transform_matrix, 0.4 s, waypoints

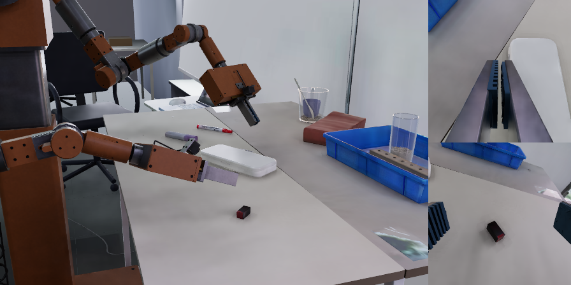R 380 -394 88, 93 -1 -36, 9 -96 27, 88. L 568 -96 110, 34 -57 -75, -86 -50 0, 2. Camera 144 -1127 401, 28 91 -30, 96 -29 0
right matrix: 0.345 0.095 0.934 0.380 0.282 -0.959 -0.007 -0.394 0.895 0.265 -0.358 0.088; gripper: 0.088
left matrix: 0.375 -0.864 0.336 0.568 -0.647 -0.504 -0.572 -0.096 0.664 -0.002 -0.748 0.110; gripper: 0.002

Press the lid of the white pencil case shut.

right matrix: 0.345 0.095 0.934 0.381 0.282 -0.959 -0.007 -0.396 0.895 0.266 -0.358 0.086
left matrix: 0.376 -0.865 0.332 0.515 -0.645 -0.502 -0.576 -0.125 0.665 0.002 -0.747 0.087
